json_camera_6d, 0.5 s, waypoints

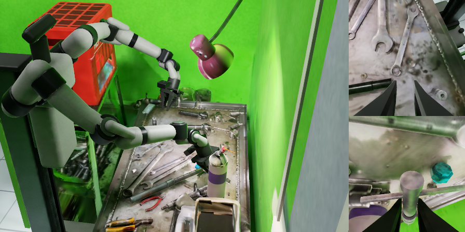R 149 220 1559, 37 86 35, 71 -51 50, 19. L -39 -37 1799, -29 96 -1, -87 -26 41, 21. Camera 1077, 0 -84 -54
{"right": {"position": [0.149, 0.220, 1.559], "rotation": [-0.606, -0.069, 0.792, 0.706, -0.505, 0.496], "gripper": 0.019}, "left": {"position": [-0.039, -0.037, 1.799], "rotation": [-0.386, -0.133, -0.913, -0.874, -0.263, 0.408], "gripper": 0.021}}

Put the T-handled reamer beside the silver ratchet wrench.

{"right": {"position": [0.150, 0.246, 1.583], "rotation": [-0.612, -0.092, 0.785, 0.704, -0.515, 0.489], "gripper": 0.000}, "left": {"position": [-0.039, -0.037, 1.799], "rotation": [-0.384, -0.127, -0.915, -0.876, -0.262, 0.404], "gripper": 0.022}}
